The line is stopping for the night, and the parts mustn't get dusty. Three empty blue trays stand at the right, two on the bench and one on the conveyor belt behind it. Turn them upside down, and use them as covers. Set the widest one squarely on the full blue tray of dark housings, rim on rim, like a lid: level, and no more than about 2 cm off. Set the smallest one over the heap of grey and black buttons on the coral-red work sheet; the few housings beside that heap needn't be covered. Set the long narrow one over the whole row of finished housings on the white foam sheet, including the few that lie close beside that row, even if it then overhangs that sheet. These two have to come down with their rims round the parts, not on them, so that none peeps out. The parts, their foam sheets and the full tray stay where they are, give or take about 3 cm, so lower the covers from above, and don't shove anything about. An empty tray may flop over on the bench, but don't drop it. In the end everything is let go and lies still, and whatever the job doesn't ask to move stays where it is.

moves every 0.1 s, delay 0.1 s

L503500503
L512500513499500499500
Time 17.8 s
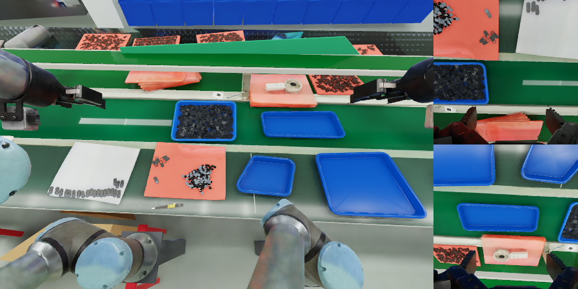C562 R595586327503588548400502502088 L412590329501590544400501502088

L526501527498500498500
L542502542496501497500
L558506552495501496500
L573512560494501496500
L587520564493500495500
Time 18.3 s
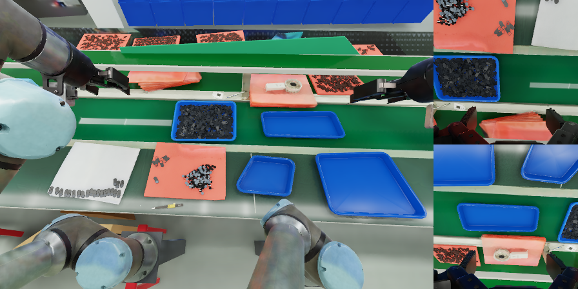C562 R595586327503588548400502502088 L432592348506592539400505502088

L600530565492501496500
L612540562492501496500
L621552556492501497500
L627562547491500497500
L627571536491500498500
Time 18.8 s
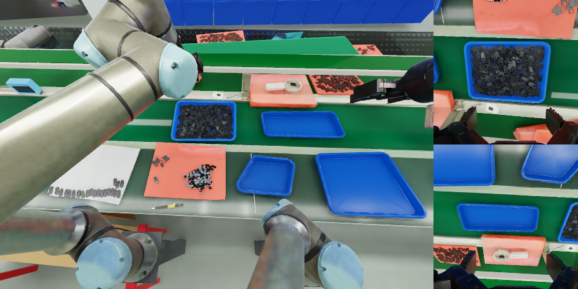C562 R595586327503588548400502502088 L482612375511596526401511502088

L624577524491499499500
L616581512492499499500
L605579503493499500500
L591574495494500500500
L574564492495500501500
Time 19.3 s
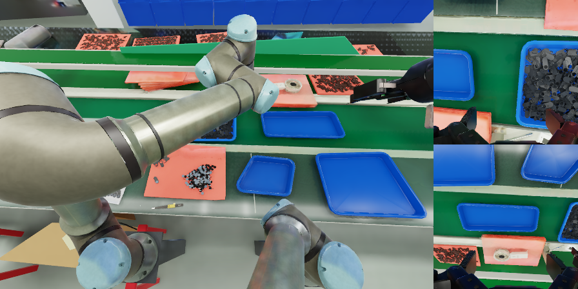C562 R595586327503588548400502502088 L533647380512598514401512500088

L555550491496500500500
L533531494
L515514497
L504503499
hold
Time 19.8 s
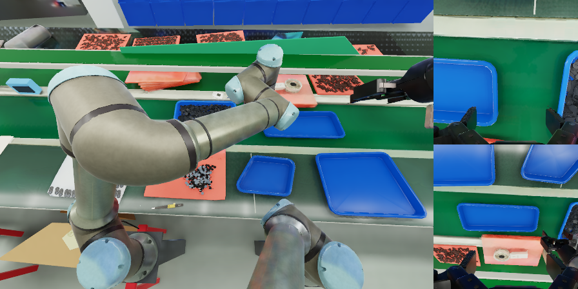C562 R595586327503588548400502502088 L547661378512599511401512499088

hold
hold
L505504501500500500460
L508509503499500500460
L511513504499500500460
L511513504499500500470
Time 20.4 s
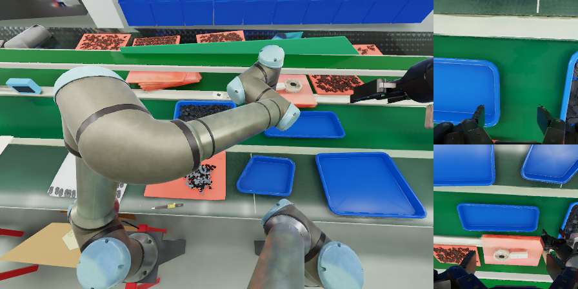C562 R595586327503588548400502502088 L549663378512599510401512499053

L510513504499500500486
L511513504499500500492
L510513504
L509511503
L507511502
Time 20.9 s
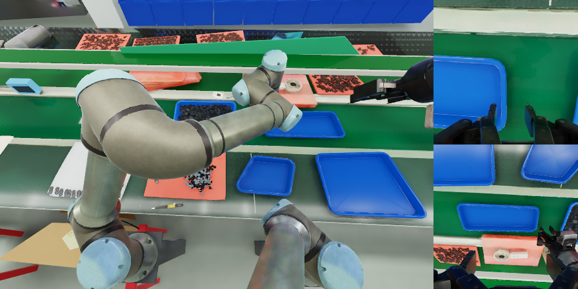C562 R595586327503588548400502502088 L554668380511599509401512499039

L505511502
L503512502
L503510502
L502509501
L502509501
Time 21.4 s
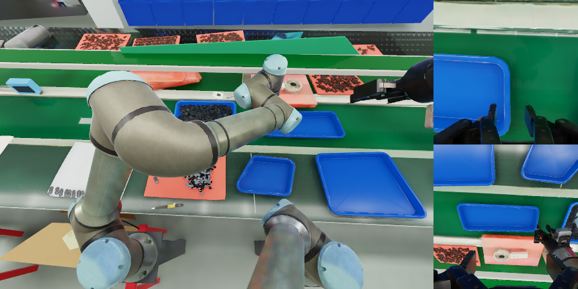C562 R595586327503588548400502502088 L555673381512599509401512499039

L502508501
L502508500
L502507500
L502506500
L501506501
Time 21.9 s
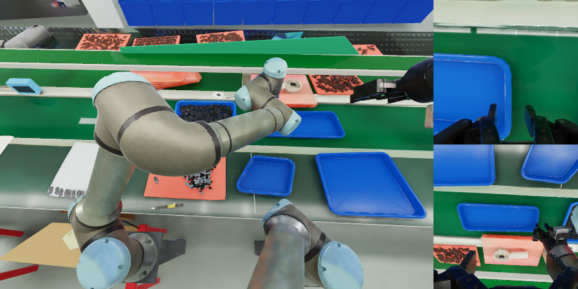C562 R595586327503588548400502502088 L556676381512599509401512499039

L501506500
L501505501
L501504501
L501504500
L501504501
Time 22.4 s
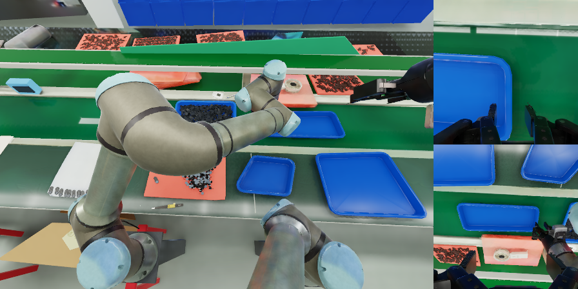C562 R595586327503588548400502502088 L556677381512599509401512499039

L501504501
L501504500
L501503500
L501503500
L500504500
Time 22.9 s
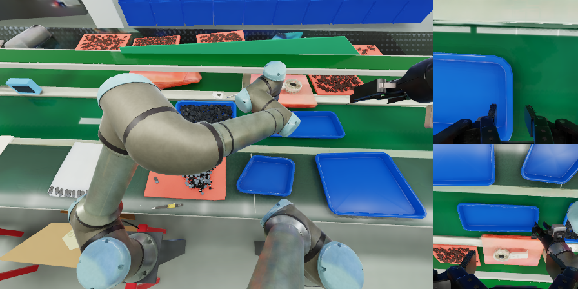C562 R595586327503588548400502502088 L557679381512599509401512499039

L500504500
L501504501
L500505500
L500504500
hold
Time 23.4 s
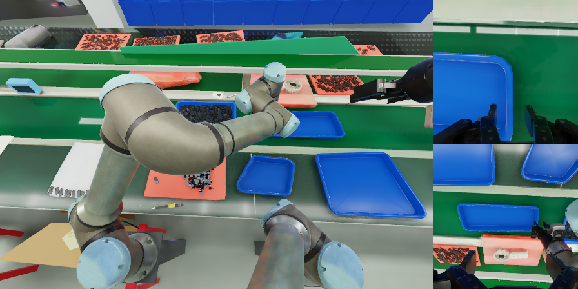C562 R595586327503588548400502502088 L557680382512599509401512499039

hold
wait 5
L501506501
L502512501
L503516502
L502510501
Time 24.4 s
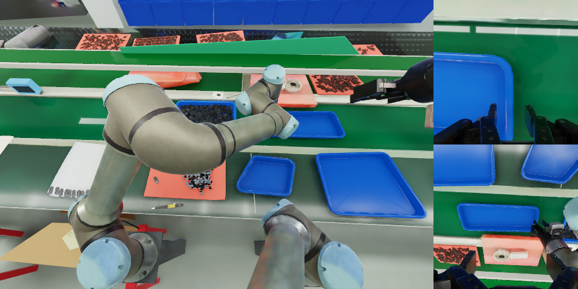C562 R595586327503588548400502502088 L557684382512599509401512499039

L502510501
L502511502
L502516502
L502510502
L502509502
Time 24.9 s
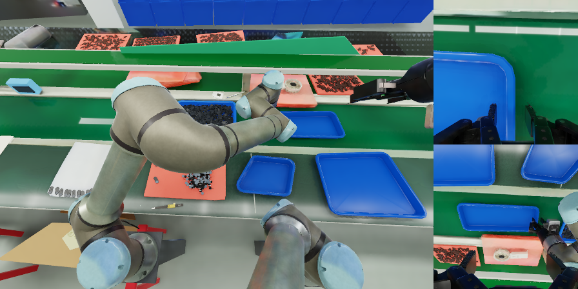C562 R595586327503588548400502502088 L558689382511599509401512499039

L502511502
L503515502
L502510502
L501504501
hold
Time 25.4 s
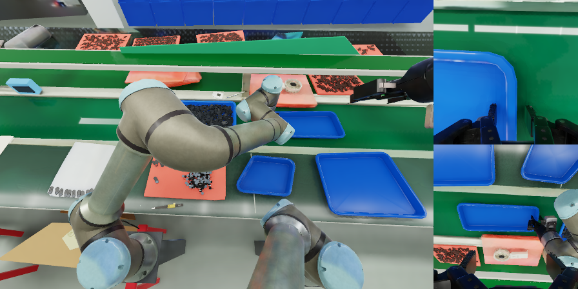C562 R595586327503588548400502502088 L558694383511599509401511499039

L501498501500500499461
L501497501500500499461
L500497500500500500461
L499497501500500500479
L499497501500500500485
